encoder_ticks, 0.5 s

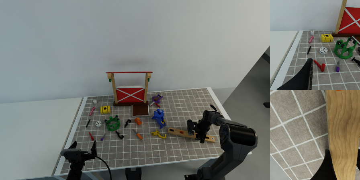R joints -13 99 -47 1 43 -86, 248 -378 24, 0 0 -100, 96 -29 0, 36. L joints 1 0 0 -10 21 2, 192 296 149, 96 -7 -28, -5 -100 7, 100. Camera -101 43 889, 67 -4 -75, -6 -100 0
1895,3171,1515,2061,2537,1071,36,2060,2048,2043,1935,2286,2071,100

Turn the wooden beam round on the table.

1895,3183,1521,2060,2518,1071,0,2060,2048,2043,1935,2286,2071,100
